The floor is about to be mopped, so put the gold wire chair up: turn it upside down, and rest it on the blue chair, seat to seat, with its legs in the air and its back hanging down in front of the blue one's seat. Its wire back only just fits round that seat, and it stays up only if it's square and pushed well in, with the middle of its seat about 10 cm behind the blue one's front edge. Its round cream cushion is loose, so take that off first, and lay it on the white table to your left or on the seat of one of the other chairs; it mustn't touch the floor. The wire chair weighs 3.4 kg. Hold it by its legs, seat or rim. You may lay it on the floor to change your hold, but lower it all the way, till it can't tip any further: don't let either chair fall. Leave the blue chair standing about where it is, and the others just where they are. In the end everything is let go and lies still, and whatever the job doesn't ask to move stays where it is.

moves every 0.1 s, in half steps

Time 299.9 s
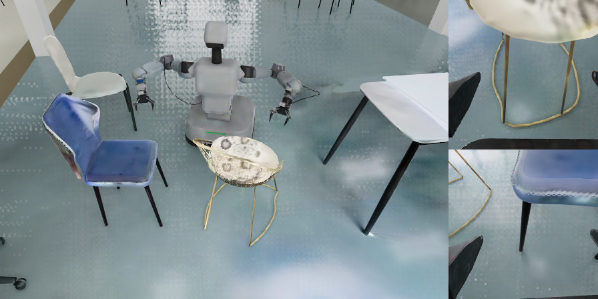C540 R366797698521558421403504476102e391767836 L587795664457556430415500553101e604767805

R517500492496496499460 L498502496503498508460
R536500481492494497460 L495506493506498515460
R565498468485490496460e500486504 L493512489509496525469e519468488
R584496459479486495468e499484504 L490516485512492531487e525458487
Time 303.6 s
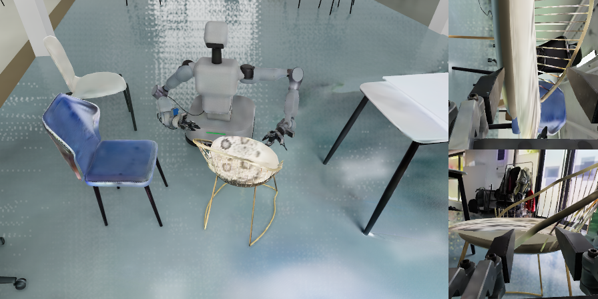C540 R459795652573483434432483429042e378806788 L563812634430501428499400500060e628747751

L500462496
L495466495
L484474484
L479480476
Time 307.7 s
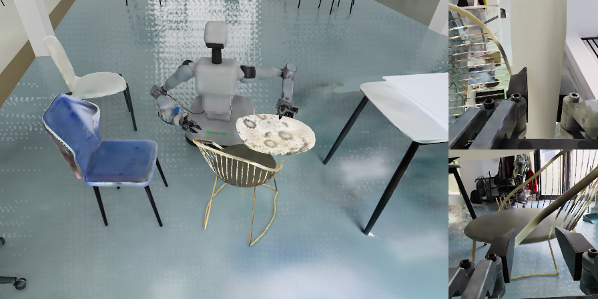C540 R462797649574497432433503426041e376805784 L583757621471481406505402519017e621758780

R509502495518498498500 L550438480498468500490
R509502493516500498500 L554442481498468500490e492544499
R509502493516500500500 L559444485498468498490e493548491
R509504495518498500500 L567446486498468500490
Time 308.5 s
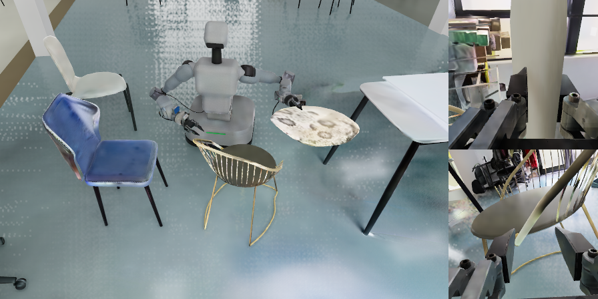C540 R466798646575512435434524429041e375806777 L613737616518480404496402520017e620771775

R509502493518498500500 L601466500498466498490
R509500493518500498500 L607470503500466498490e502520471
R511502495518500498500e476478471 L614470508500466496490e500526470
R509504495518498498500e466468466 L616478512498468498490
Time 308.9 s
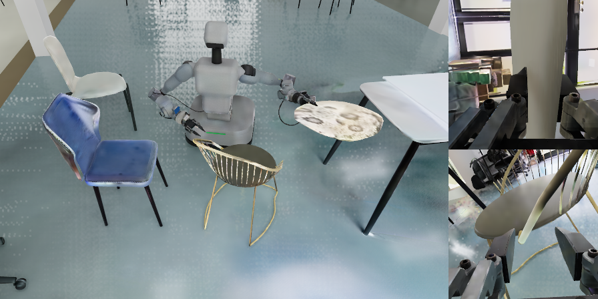C540 R468798645575519437435535433041e373805772 L635732618540479411491402519017e621773769

R507506495516498502500 L619486513500468498490
R507508493518498500500 L617488516500468498490e501516474
R509504493518498498500e479478464 L617484520500468498490e498522470
R507506491518500500500e473468463 L616488524498470498490
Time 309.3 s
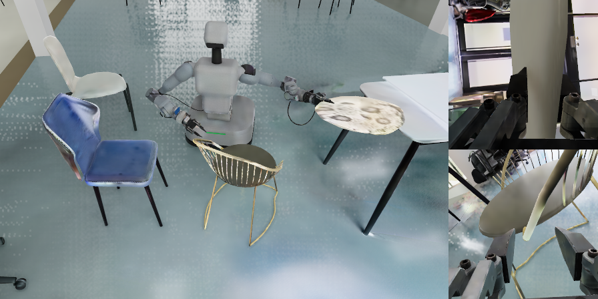C540 R469799644577524441437544436041e370802766 L655729621557479421488402517017e621775765

R505508491516500502500 L614494524500470498490
R509508495518498500500 L610492529502468498490
R507506493518498500500e485480464 L607490533502468498490e502504471
R507506491518500500500e477466463 L606492539500468496490e499512472
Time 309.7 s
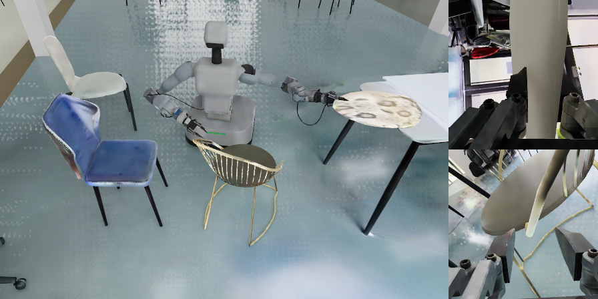C540 R471800642577532445438553443041e367799758 L680728628575478437484402514017e622775760

R503508490518500502500 L606494543500468498490
R507508495518498500500 L602500546502468498490
R505508493518498500500 L597494548500470498490
R505510493518498502500e477454463 L593498553500470498490
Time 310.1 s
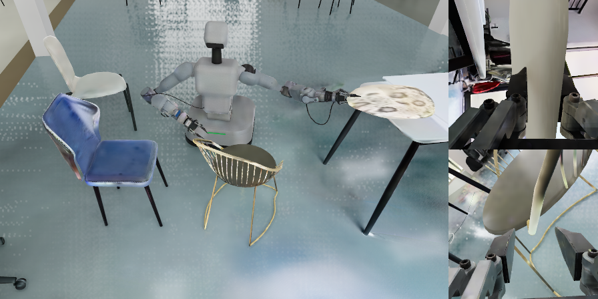C540 R473801641579538451439562450041e364792750 L701727639586477455480403511017e620780753

R503510492516500502500 L592504557502468500490e484536454
R503508492516500500500 L588506560502468500490e484532452
R505508493518498500500e485456464 L586504560500470500490
R503508494516498502500e486456466 L584504560502470498490
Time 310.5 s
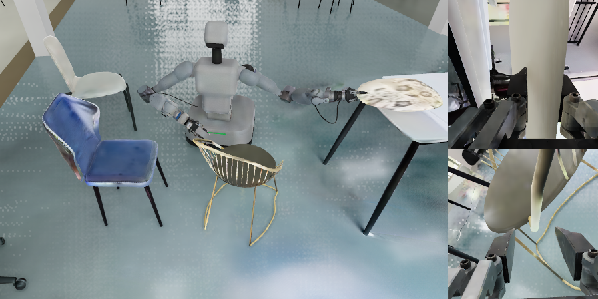C540 R475802639579543457440568458041e361785743 L719729652594478475479402506017e618786745

R499506492512500502500 L584502560502470498490e492508449
R501506496510500501500 L564518544502476500490e486516453
R502504498508500499500 L546540529502484504490
R500504500e489466489 L521548509504492503490
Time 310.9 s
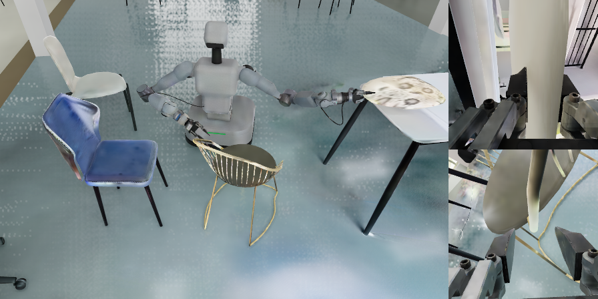C540 R475802638580545459441571462041e361782740 L731734661597480489480402503017e615789737

R500504502e485460492 L504538501504496501490e477532479
R496504502 L495526495e470538473
R499504504 L498524496502500502490
R498502502e489470495 L498512500
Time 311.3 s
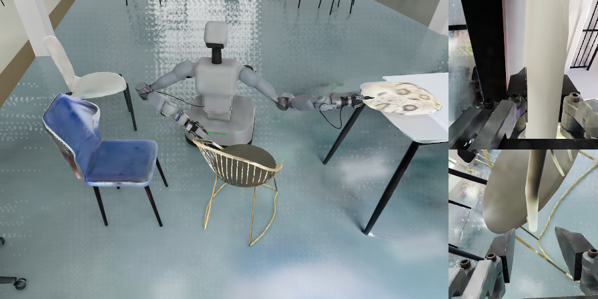C540 R475802638579545459441571463041e359777739 L732742661598483490483402503017e611795734

Re487460492 L496502500502500498490e477524475
L496498499e479522474
L498498498
L500496498
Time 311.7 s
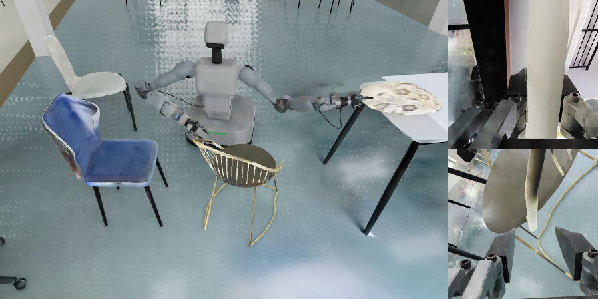C540 R475803638579546460440571463041e358774738 L731743661598482490482402503017e608797731

L498496498
L498496498
L498496498
hold
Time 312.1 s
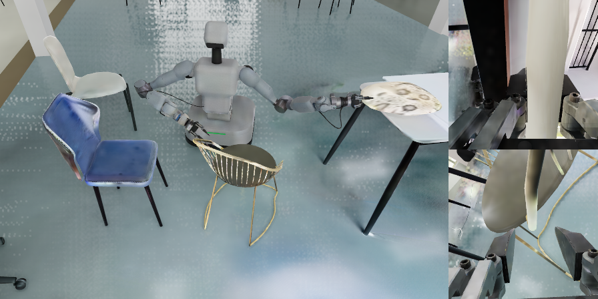C540 R475803638579546460440571463041e358773738 L731743661598482490482402502017e608797731

hold
hold
hold
R517508492 L500500498502500502490
R532518484 L500502498500500504490
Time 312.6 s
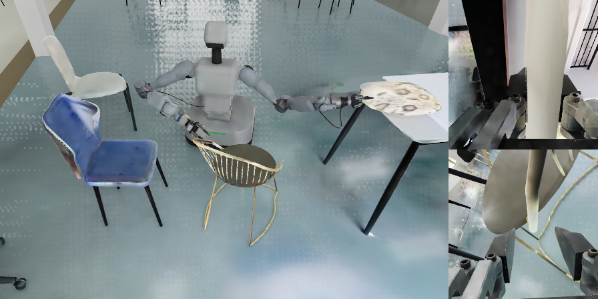C540 R476803638579545459440571463041e358773737 L731742661598482490483402501017e608797731

R540526481 L500502498501500506490e482512472
R536526479e515498462 L500504498e475516463
R536526479e513492460 L500508500497500504528
R536524481 L500508502499500504528
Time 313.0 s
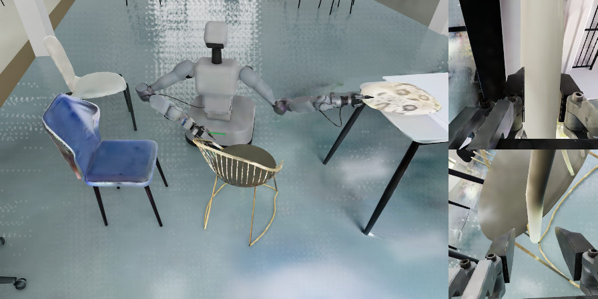C540 R484807634579545459440571463041e361774730 L731741661598484490484401501021e606799727

R538526481 L486512502499500504523e473522475
R536526479 L474522501500500504507e456536467
R528522482e516496470 L450528500499502506500
R519520488e511488474 L432520506
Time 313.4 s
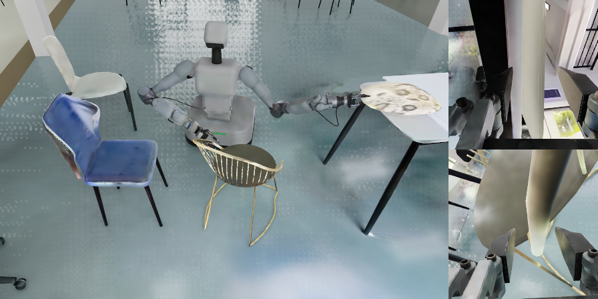C540 R492812630580545460441571463041e366776723 L725743661598485490485401501044e600804724

R509510493 L408520507e433558494
R504504498 L394526505500504500500e414566489
R500500498500500502460 L398538491506514499500
R500500498500500502460e497482492 L407540485515520494500
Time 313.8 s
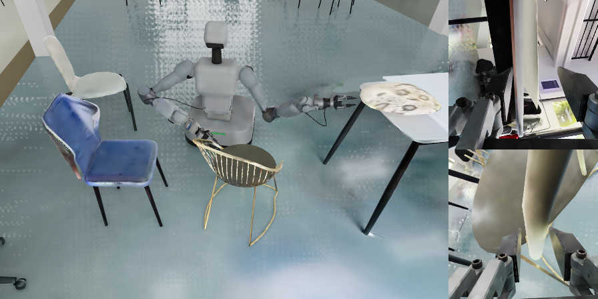C540 R493813629579546459440571463022e366775721 L703747661597483483482402498044e586816728

R502500500500500500471e497478492 L427548479521524493500e449548563
R500500500500500500487 L440550475523526493500e458536564
R500500500500500500487 L451548478521526491500
R500500500500500500487 L451550476523526491500
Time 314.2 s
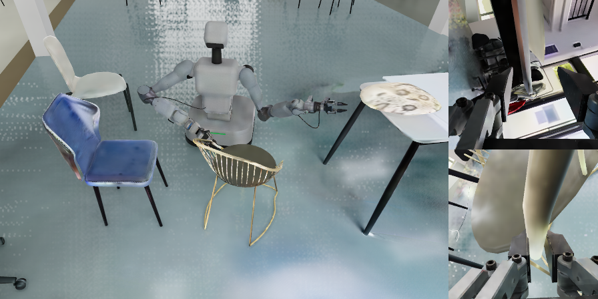C540 R493813629579546459440571463014e366773721 L690755654590479461473405487044e580823743

L451554476523524493500
Re495478493 L451552476523524493500
R496500499e493474495 L453554476523526491500
R490498497500498500490 L453554476525526491500
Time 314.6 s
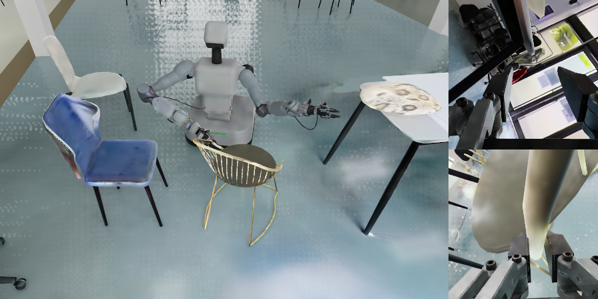C540 R493813629579546460440571462014e365770720 L679764648578480441461410479044e578824758

R479496495500496500490 L451558476525524491500
R469496492500494500490 L448554474523524489500
R460494489498494500490 L446560470523524489500
R454494484498494500490 L444562469521524487500
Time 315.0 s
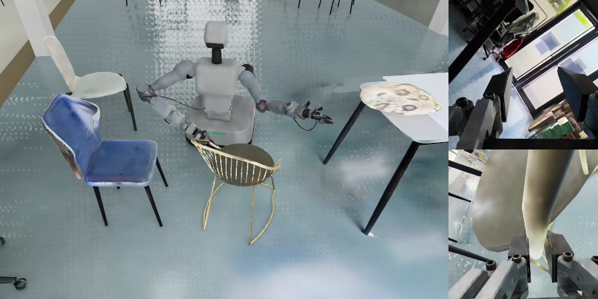C540 R488813630582546465443571459014e364768721 L667772641563483425448419474044e579821770

R449494482498492500490e488464501 L439568463520526485500
R449494480498494500490e490458499 L441574463520524485500
R447496478498494502490 L439576459520524483500
R447494480498494500490 L434574456518524482500
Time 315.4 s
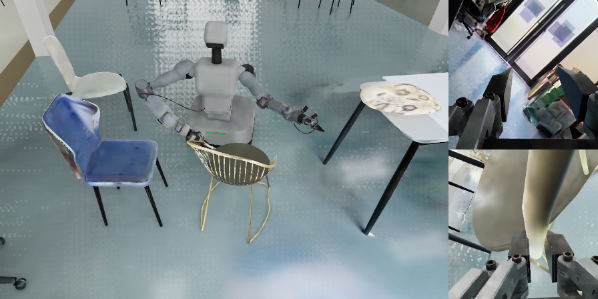C540 R480813628584546470445571456014e362763721 L655781634547485413434428477044e581818777

R447494478498494500490 L432578454516524480500
R447494478500494500490e495464495 L430580452513524478500
R449494478500494500490e497458490 L432582452509522479500
R447496478498494502490 L429582450507520477500
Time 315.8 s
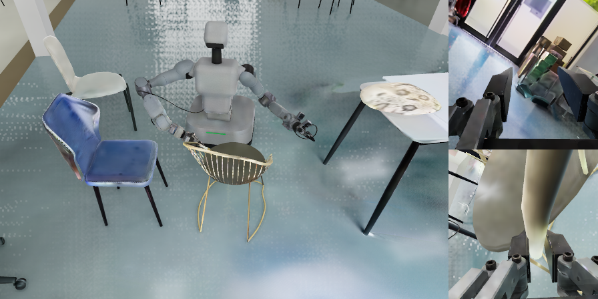C540 R472813626586546476449571452015e362759720 L639793624527484405419443486044e585815779

R449496480498494500490 L429584448507520477500
R449496480498494500490 L429580446505520477500
R453498482e502464488 L431578446501520476500
R460498483498498502490e502458486 L429578444501520476500
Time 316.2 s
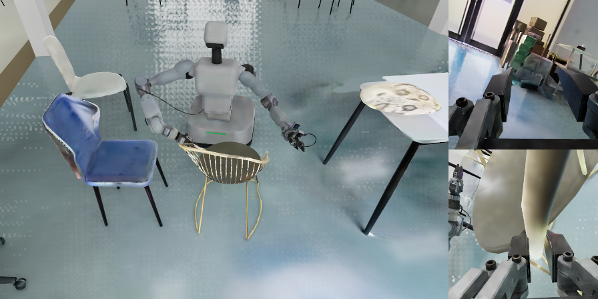C540 R464813625587545480452571449015e362755719 L622806613507481402408461501044e588815773

R468500488 L433580444501518476500
R474500489498498500490 L431576444499518476500e494520434
R481500492e505472489 L430576442499518476500e489522429
R487500492e505464489 L430574442497516478500
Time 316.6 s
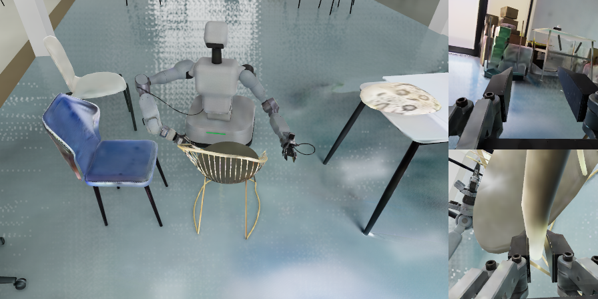C540 R461813624588545482453571448015e363750717 L603821601486479403403482518044e589817759

R489500493 L428574440497518476500
R489500493 L428576440499518476500
R489500493 L432572438499518476500
R489500493e505468491 L428572438499518476500
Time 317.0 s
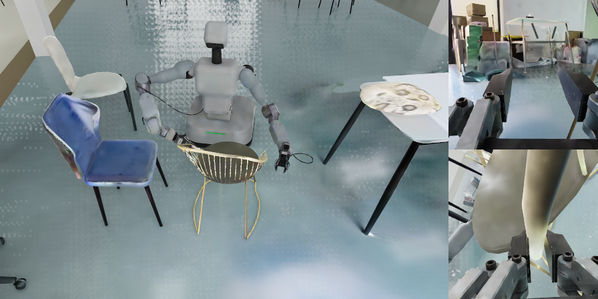C540 R460813623588545482453571448014e364748716 L587834590467480408406502533044e587819742

R491500493e507460489 L439562445500514480500
R494502497 L448552452500512484500e464506420
L461542463499508488500e464506436
L476526469499504494500
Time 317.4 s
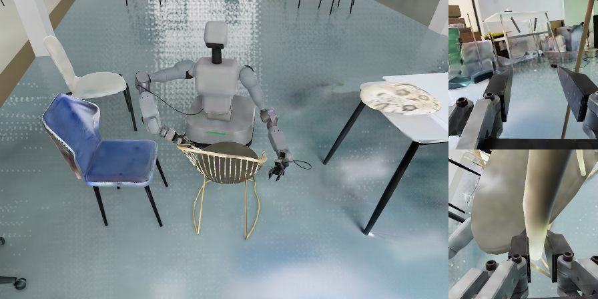C540 R459813623587545482452571448014e364744715 L577843583456484412410515542044e583819729

Re507472491 L490518481
Re507474491 L495508489
L497504492
L495502493
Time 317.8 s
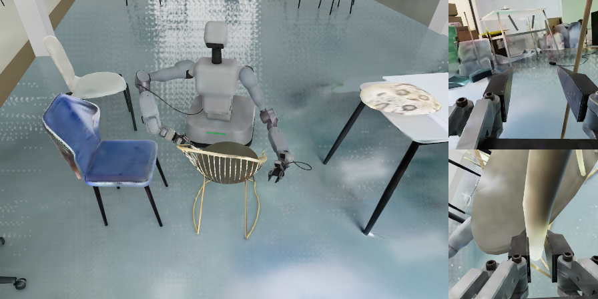C540 R459813623587545482452571448014e365742714 L576844582455485412411516542044e582819726

L495500493
L497502494
L498500496
hold
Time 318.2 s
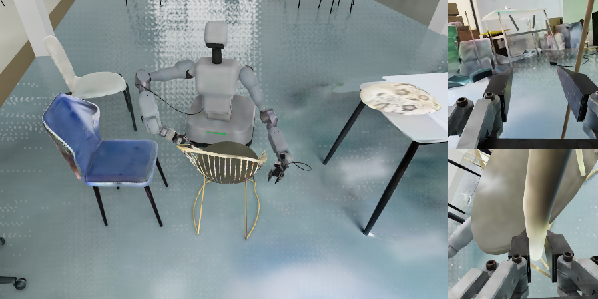C540 R459813623587545482452571448014e365741714 L576844581456485412411515542044e582819726

hold
hold
hold
L483500494
L466500488
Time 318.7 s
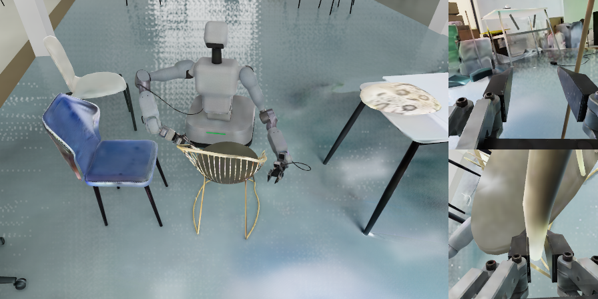C540 R459813623587545481452571448014e365741714 L574844581456485411410515542044e581819726

L437498482500498500500
L422494475
L410492477
L416492474e451520492
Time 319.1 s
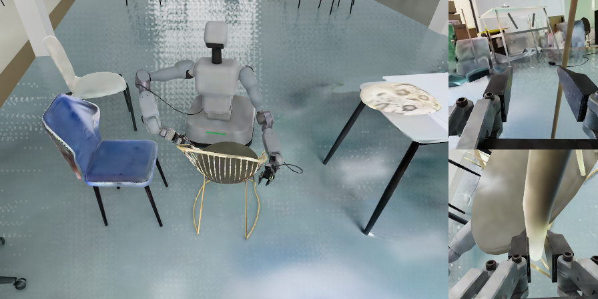C540 R459813623587545481452571448014e365741714 L558845576457486411410515541044e574822725

L416490472e446520489
L422488471500496502500
L431488466
L429488466
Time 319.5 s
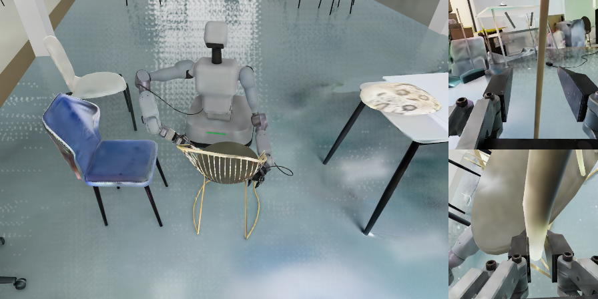C540 R459813623587545481452571448014e365741714 L544844571458486410410515540044e566825723

L450488456
L466494452
L477494448
L477494448
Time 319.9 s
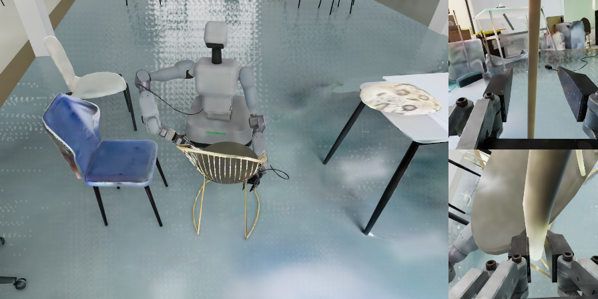C540 R459813623587545481452571448014e365741714 L535841561458486410410515540044e561823714

L477496448
L477496448
L482498456
L485498464
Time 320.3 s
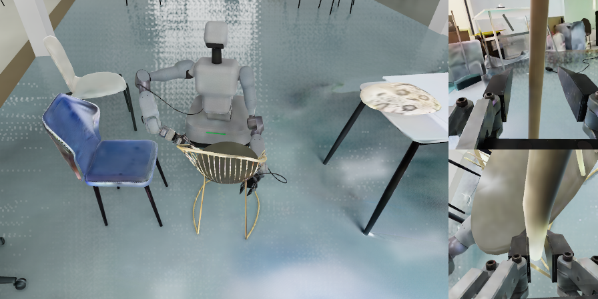C540 R459813623587545481452571448014e365741714 L530840550458485411410515540044e556817702

L491500473
L494500481
L499504490500500500460
L500504498500500500460
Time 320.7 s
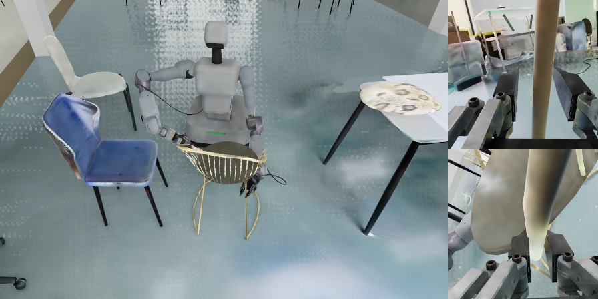C540 R459813623587545481452571448014e365741714 L529839547458485410410515540023e554814697

L500506500502500500468
L500504500502500500487
L500502500500500500490
L500502502500500500490
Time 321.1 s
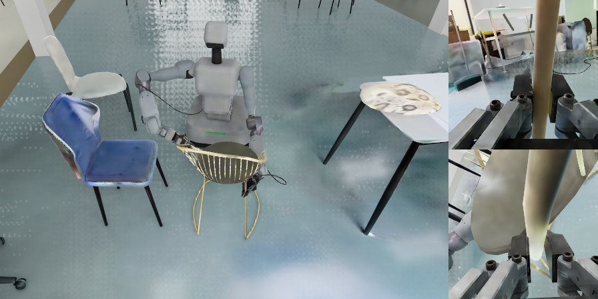C540 R459813623587545481452571448014e365741714 L529839547458485410410515540011e554814697

L500504500500500500490
L500502500
hold
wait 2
R500494500501502496490 L500488498501502496490
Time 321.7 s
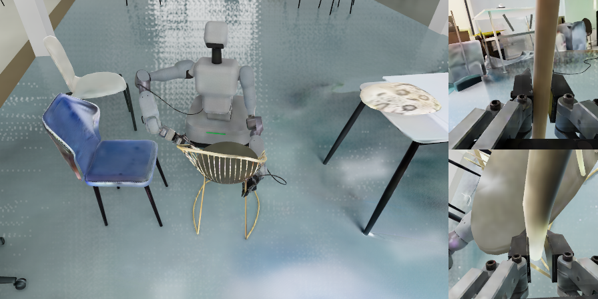C540 R459813623587545481452571448014e365741714 L529839547458486410410515540011e555814697

R502488502501504492490 L500472496501506492490
R504480503502506484490 L499442492496510486490
R506470503502506480490e493500509 L502412486492510483490
R508472503500502484490e498490502 L506412485488506487490
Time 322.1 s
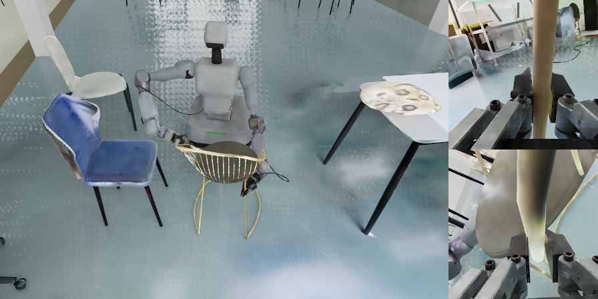C540 R458813624590539479456576452015e364743716 L527837547450495413415522547011e559814698

R514464502498504482490 L508396481486506488490
R518452500497506476490 L509382477488510485490
R521446503497506472490 L507360475486514482490
R518448500496504480490 L509376475483506490490
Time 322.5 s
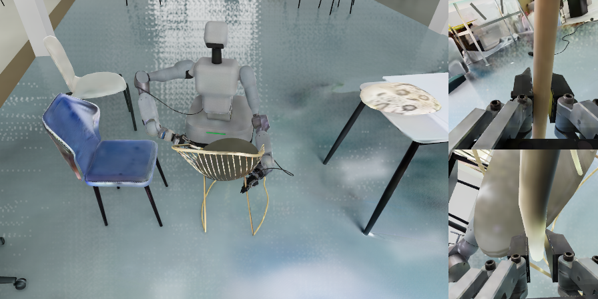C540 R459812625592530475461580455015e363745718 L526829546443502418423531555011e565811697

R522444501495504476490 L509370477481506490490
R527442507494508470490 L508368481484512484490
R529442508494508468490 L506360481484514482490
R535450522492508467490 L501352488482516482490
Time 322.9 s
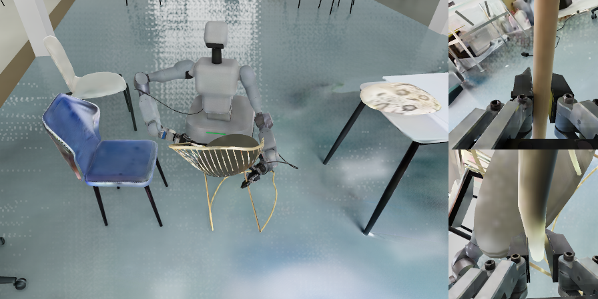C540 R462810628593518469470585457015e361749721 L526817546435509424433541562010e570806693

R541464537491512463490 L498358498481520478490
R541484553490510465490 L487382512481520478491
R535492558488508469490 L482400518480518482491
R529494553489508473490 L480414521482516486491
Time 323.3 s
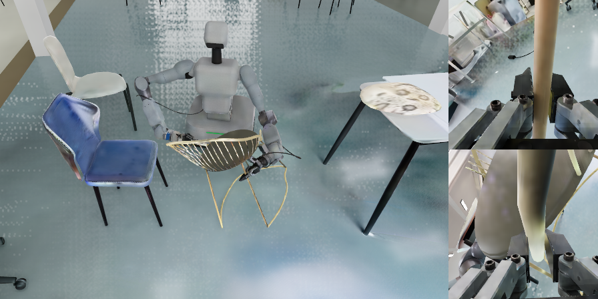C540 R467815638592500460480587455016e359757725 L522809551427518434451553569010e575800691

R512490547487508477490 L466410520481516490491
R497484543485506480490e492538531 L450402520479518493491
R487484540484506482490e492536535 L442400523479518493491
R479474529482506486490 L444396517479516497491
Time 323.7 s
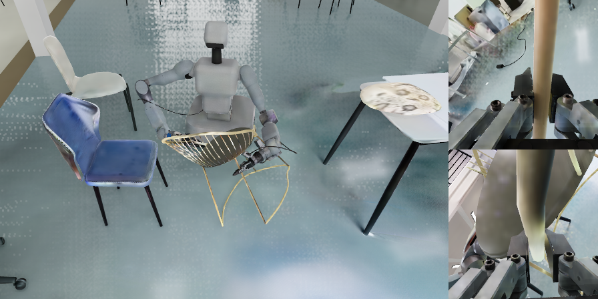C540 R465820646589491455484586451016e358764730 L514805557422523442464559572010e576799690

R472466518481504490490 L443392511480514500491
R465460510481502490490 L440388505478514501491
R479462507485500492490 L462402501482508502491
R476462503485500494490 L464402500482508504491
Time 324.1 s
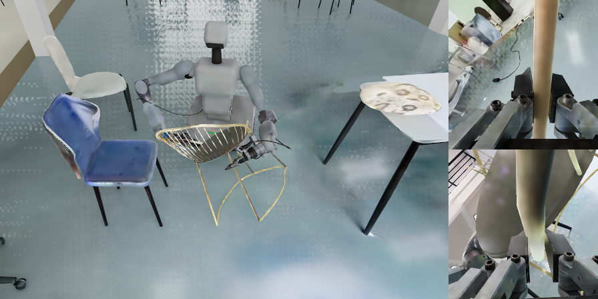C540 R458820649587485453485582445016e357765735 L502798561417523449474564572010e574797687

R466460504481500496490 L454400506482510504491
R452460504479502497490 L440390507480512504491
R470462500483502496490e493504523 L462400501482508504491
R468462502486498498490e493504525 L464404504484506504491
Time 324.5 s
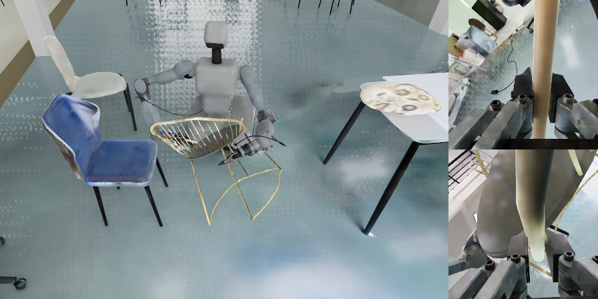C540 R450818650587483454483577439016e355765739 L493792564414523455481567571010e571795685

R452458504484496498490 L455404514484508502491
R432458502480498500490 L440396520484510502491
R432456502482496502490 L448402521486508502490e480490484
R434452504485494506490 L461412523490504501490e485494490
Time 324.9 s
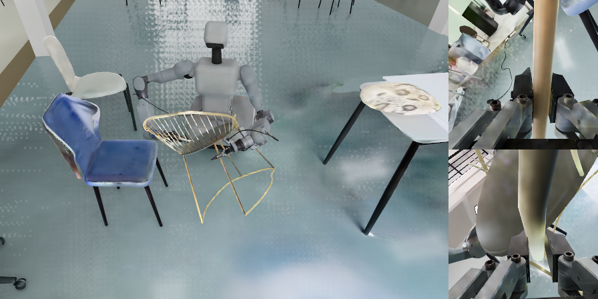C540 R437816652589484457481572433015e353763743 L482787570412527460489569572011e568795683

R432448502485494506490e490486533 L466414522492504503490
R458454499488496501490e493496525 L481420510491502505490
R459452491482498504490 L479406507483506506490
R454444490473496511490 L473388507479510507490
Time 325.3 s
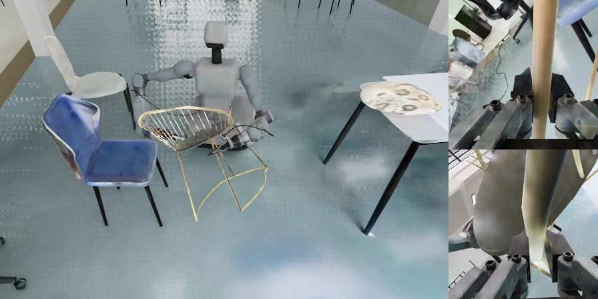C540 R427813653591488460478566428015e352761747 L476782574411529464494570571011e567794682

R450440486473500509490 L472386505479508509490
R455436479473502509490 L478378503475508511490
R463440480469500514490 L478376503471510512490
R469446482473500509490e498500512 L484384500475508511490
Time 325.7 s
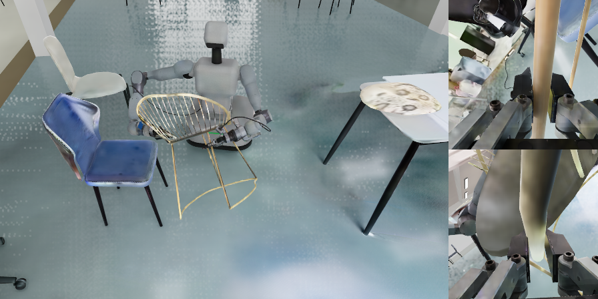C540 R417806649592491461470550419015e351758749 L470771577408524469498577563011e564791679

R469444480473502509490e498502514 L486382502473508511490
R469444482469502512490 L485378506469510512490
R476450483475502507490 L490392503477506511490
R475444481473502507490 L493384505475506511490
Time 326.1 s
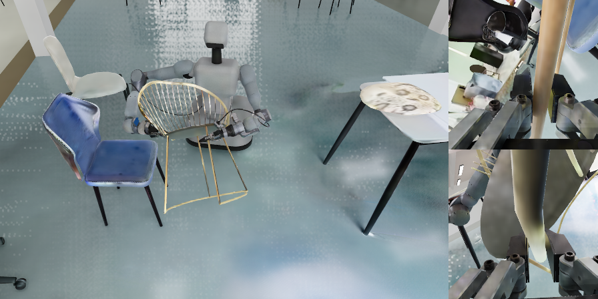C540 R412801646591494460464534413016e351757751 L466762579406520473502584554012e562788676

R471440479467502514490 L489376509467510512490
R463428474462504517490 L486360516462512515490
R462424470460506517490 L490358517462510515490
R467428474460506517490 L494364519462510515490
